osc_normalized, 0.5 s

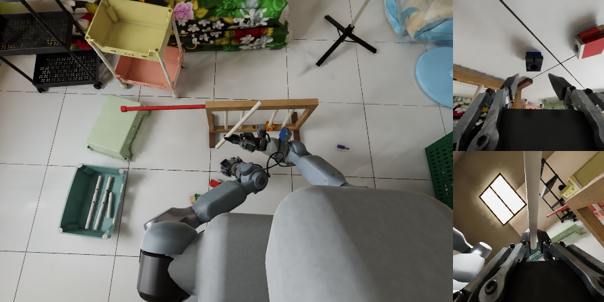R 386 130 308, 6 96 27, 79 12 -61, 15. L 340 127 68, 39 37 -85, -70 72 -1, 60. Camera 75 114 1201, 28 1 -96, 6 -100 0

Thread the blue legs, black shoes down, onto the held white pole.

[0.001, -0.002, 0.001, 0.000, 0.000, 0.000, 1.00, 0.031, 0.035, -0.178, 0.001, -0.002, -0.001, -0.18]
